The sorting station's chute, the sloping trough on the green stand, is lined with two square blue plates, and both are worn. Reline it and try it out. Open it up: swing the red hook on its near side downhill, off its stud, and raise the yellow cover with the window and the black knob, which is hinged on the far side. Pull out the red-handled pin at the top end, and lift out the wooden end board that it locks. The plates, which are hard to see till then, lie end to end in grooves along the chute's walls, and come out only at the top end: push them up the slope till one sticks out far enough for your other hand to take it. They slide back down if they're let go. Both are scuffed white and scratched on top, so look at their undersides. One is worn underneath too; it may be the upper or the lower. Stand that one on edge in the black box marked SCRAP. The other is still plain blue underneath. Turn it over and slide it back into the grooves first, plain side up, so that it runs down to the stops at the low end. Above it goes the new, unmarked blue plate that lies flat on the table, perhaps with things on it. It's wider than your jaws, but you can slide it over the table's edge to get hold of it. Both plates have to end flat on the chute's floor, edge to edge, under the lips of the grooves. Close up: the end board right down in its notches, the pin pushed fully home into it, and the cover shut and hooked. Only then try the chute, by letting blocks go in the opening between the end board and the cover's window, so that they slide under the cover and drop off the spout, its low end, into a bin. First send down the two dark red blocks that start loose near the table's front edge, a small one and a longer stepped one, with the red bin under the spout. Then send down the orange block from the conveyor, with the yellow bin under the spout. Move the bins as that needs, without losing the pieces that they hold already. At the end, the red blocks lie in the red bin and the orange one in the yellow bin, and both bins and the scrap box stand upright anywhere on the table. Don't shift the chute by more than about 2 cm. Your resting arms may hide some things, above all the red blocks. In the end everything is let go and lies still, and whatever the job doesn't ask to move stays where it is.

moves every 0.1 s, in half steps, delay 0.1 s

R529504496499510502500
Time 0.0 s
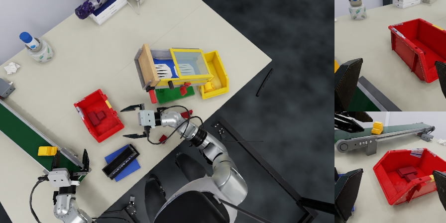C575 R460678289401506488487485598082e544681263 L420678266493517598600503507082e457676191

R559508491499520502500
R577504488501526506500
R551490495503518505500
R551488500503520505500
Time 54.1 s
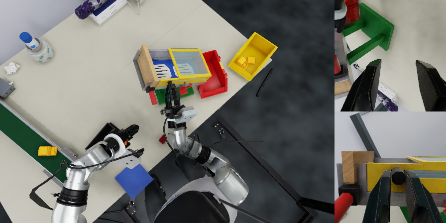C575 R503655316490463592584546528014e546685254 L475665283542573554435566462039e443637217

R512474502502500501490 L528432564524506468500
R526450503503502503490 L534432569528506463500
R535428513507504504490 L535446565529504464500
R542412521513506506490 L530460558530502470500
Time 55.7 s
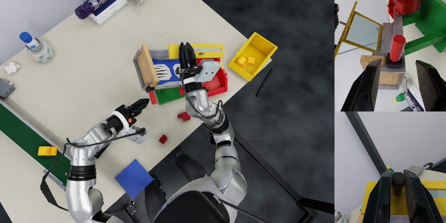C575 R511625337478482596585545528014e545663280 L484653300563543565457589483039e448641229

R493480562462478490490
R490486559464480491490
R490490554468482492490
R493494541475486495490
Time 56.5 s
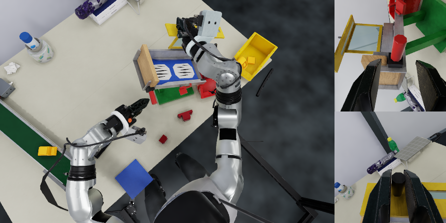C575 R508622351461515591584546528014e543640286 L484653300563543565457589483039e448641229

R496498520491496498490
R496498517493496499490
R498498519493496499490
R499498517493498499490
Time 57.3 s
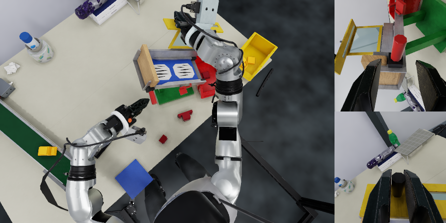C575 R507622355458522588584546529014e540631286 L484653300563543565457589483039e448641229

R503496503
R503498503
R503498503
R503498503
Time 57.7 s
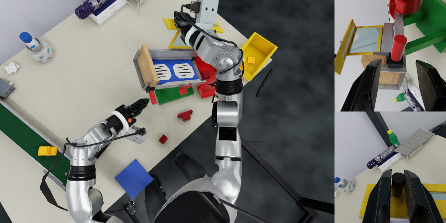C575 R507622356458522588584546529014e540631286 L484653300563543565457589483039e448641229

R503498503
R503498500
hold
hold
hold
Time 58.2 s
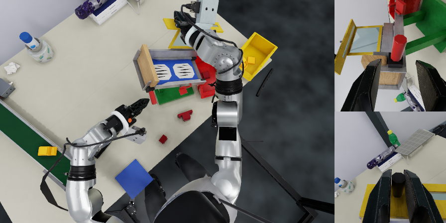C575 R507622356458522588584546529014e540631286 L484653300563543565457589483039e449641229

hold
L515508510
L528514520501498498500
L533520529500498500491
L530524530499498502491
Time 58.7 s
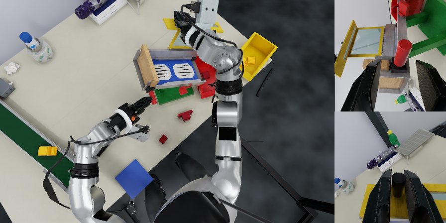C575 R507622356458522588584546528014e540631286 L488653302564541565459590484035e450642231

R500498500500500500519 L516522521499498502495
R500498500500500500519 L502512510
R500500500500498500514 L497506503
R496506499 L500506500
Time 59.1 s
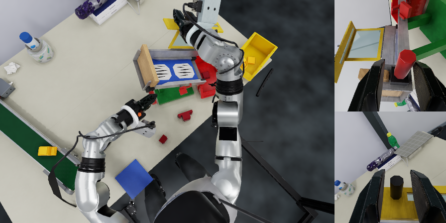C575 R508621356459521589584547528031e540631286 L490655305564541565459590483031e452643233

R496506499 L500506500
R497506500 L500506500
L500506500
L500504500499500502469
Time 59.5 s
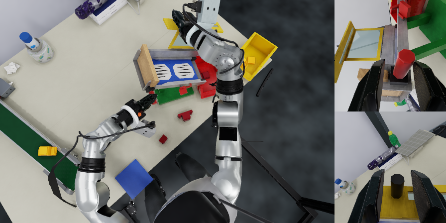C575 R507621356458521588584547528031e540631286 L490656305563542565458589483031e452643233

L503504500500500500469
L503502500500500500483
L503502500500500500485
L501502498500500500485
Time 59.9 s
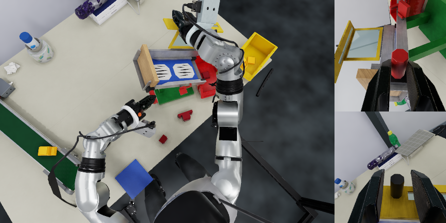C575 R507622356458522588584547529031e540631286 L490656305563542566458589483016e452643233

L501502498500500500485
R514484483
R529470464
R534464443
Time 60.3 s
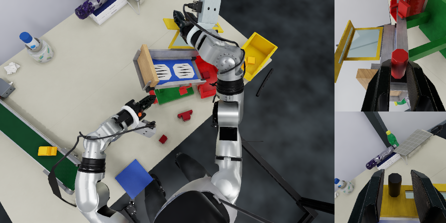C575 R510620354459522588584546527031e541631286 L490656305563542566458589483016e452643233

R536470431
R523480444
R520486450512492507500 L504500485
R524498452519490508500 L511500470
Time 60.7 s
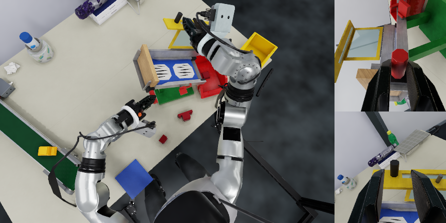C575 R515616344458521588584546529031e545636286 L490656305563541566458589483016e451644232

R521500445530488514500 L516500459
R516492439538486520500e505586494 L517498457
R511490439541490526507e488590490 L515502456497502503490
R511488442540496527507 L511506458496502505490
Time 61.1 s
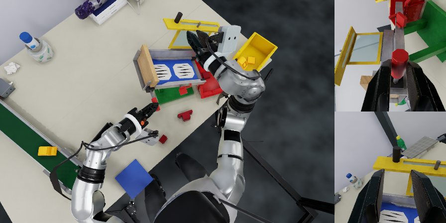C575 R516619335449501586576548545034e547650284 L493657297562543565456588483016e448645227

R500496446535506523500 L502516460495502516490
R482506446529510521500 L491524464493502525490
R468518451517514514500 L486532470492502529490
R461528456506518505500 L482534478492502529490
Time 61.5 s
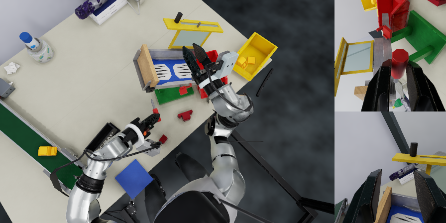C575 R512621326453480586570550551037e539663280 L492662290558554561445581480016e445645223

R458536460500518500500 L478532482494500529490
R453546462494516495500 L475530487494500529490
R453554462488516490500 L475530490494500529490
R452558464486514486500 L474532491494500529490
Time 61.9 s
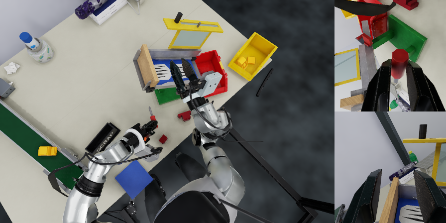C575 R504628319461483590575551542037e530670275 L489668286549566557432570477016e445644222

R467542473490510490500 L478522495496500520490
R471544476489510488500 L476522498496500520490
R466554472484510485500 L470526502495498522490
R455566466481510482500 L465534502496498527490
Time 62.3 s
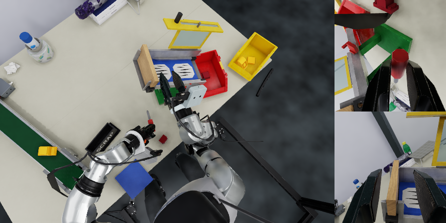C575 R497636314465493593580550534037e524674270 L486673285541574554423560476016e445643222

R471546476489508486500 L473522504496498520490
R487524487495506491500 L465530505494500526490
R498508496 L455544505493500533490
R497508497 L442558504491500542490
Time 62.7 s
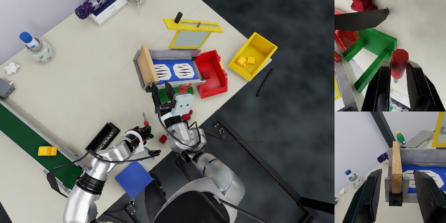C575 R494641311469499595584547528037e521676266 L481680284530582550415546475016e445643223

R497506497 L438562503492500545490
R497506497e486502489 L436562502491500546490
R498506499e484502487 L436562499492500545490
L453538501495500532490
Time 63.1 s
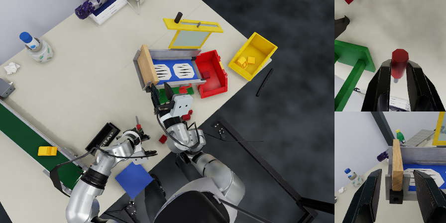C575 R493642310468500595584546529037e520676265 L472691284508590544406521475016e447644225

R503500503 L457534499496500527490
L458536494494500526490
L460536496495500525490
L466532498498498519490
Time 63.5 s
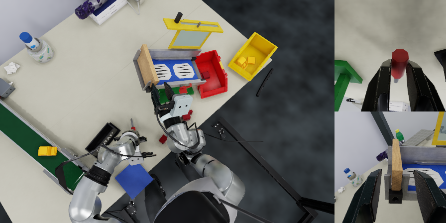C575 R493642310468500595584546528037e519676264 L467698282496591540403506476016e447645227

Re485498490 L476528501500498513490
Re485498490 L482524503501498508490
L486512504
L489510504
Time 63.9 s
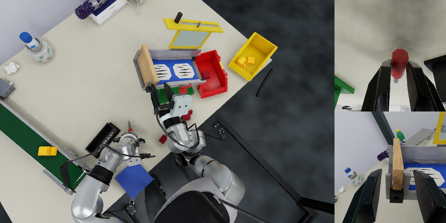C575 R493642311468500595584546528037e517676263 L464702282491592539403501476016e448647227

L492512504
L492514504
L493514505
L492514504
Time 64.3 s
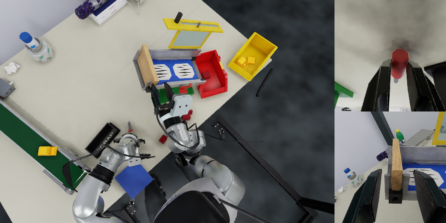C575 R493642310468500595584546528037e517676263 L464705282491592539403500476016e448648227

L492508504
L491502505
L492500506
L493500505
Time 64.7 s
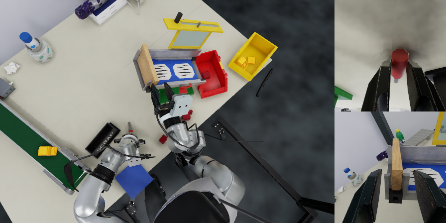C575 R493642310468500595584546528037e517676263 L464706282491592539403500476016e448649227

L495498503
L495498503
L493500502
L493500502
L496500502
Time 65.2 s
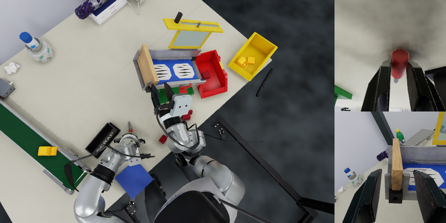C575 R493642310468500595584546528037e517676263 L464706282491591540403501476016e448649227

hold
hold
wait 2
R491506514
R484514529502502501500
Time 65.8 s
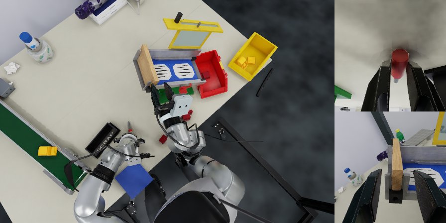C575 R493642311468499595584546529037e518676263 L464706282490591540403500475016e448649227

R481518539500502500491
R481514542500502500491
R487506528500500500494 L500500500499500502519
R496506515 L501500498499500502519
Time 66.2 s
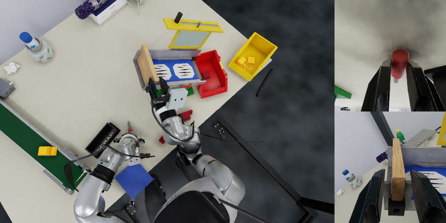C575 R490644317469499595584546528029e520677264 L463706282490591540403500475018e448649227

L501498498500500500515
L504496501
L503498503
hold
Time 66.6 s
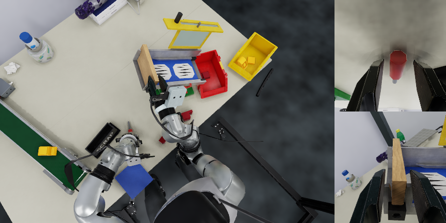C575 R490644318468499595584546528029e521677264 L463706282489591539403499475033e449649227

hold
R500500500500502500471
R500500500500502500471
R500500500500500500485
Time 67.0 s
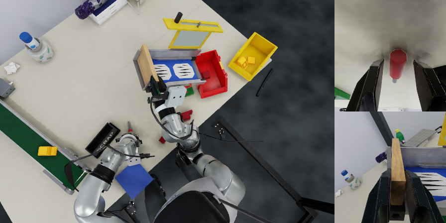C575 R490644318469499595584546528014e521677264 L463706282489591540403499475033e448649227

R500500500500500500487
R500500500500500500487
R500500500500500500487
L504472488500498497500
L509444476498496496500
L514442473498496493500
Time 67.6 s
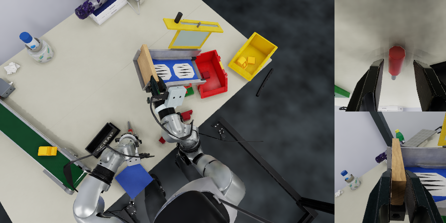C575 R490644318469499595584546528014e521677264 L462702281488591540404499473033e448648226

L521458481498488483500
L520470488497478475500
R509484502 L519474495498472467500
R516466505 L518480497498470465500
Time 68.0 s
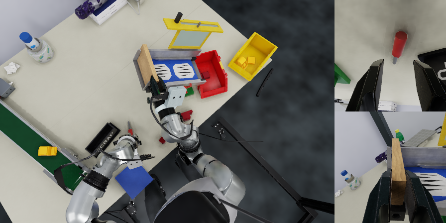C575 R490644318469500595585546528014e520676265 L465695279495592539407510464033e445645223

R519458505 L514484496499468463500
R517462504 L511484496502468463500
R497470497 L508482494503470461500
R477472494 L505478494505470463500
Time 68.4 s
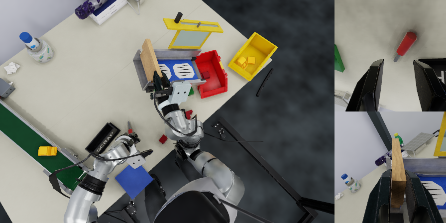C575 R493637319470499596585546527014e516671268 L466692278506592540420528447033e444646219

R453478488 L504476493509472461500
R441480483 L504476493512474460500
R431492480505496494490 L498474490513476462500
R427504479509492489490 L495470491516478461500
